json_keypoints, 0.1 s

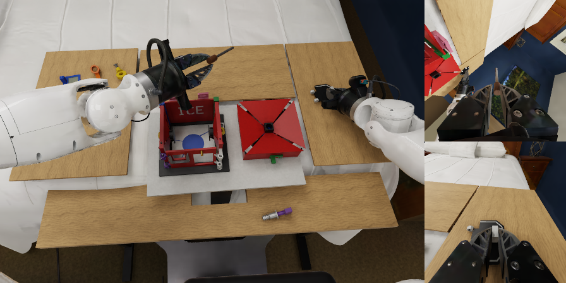R 579 -357 60, 82 13 -55, 16 -99 1, 10. L 513 29 279, 62 -75 -21, 60 29 75, 14. Camera 89 34 735, 44 -2 -90, -4 -100 0
{"right": {"points": [479.9, -372.2, 126.2, 576.5, -342.2, 60.0, 581.2, -371.3, 60.2]}, "left": {"points": [438.6, 119.5, 305.0, 523.5, 34.0, 292.0, 503.2, 24.3, 266.9]}}

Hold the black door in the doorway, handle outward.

{"right": {"points": [470.0, -371.2, 161.7, 567.2, -341.1, 97.3, 571.3, -360.6, 97.5]}, "left": {"points": [437.1, 124.1, 337.6, 502.5, 28.9, 303.6, 489.7, 27.7, 288.2]}}
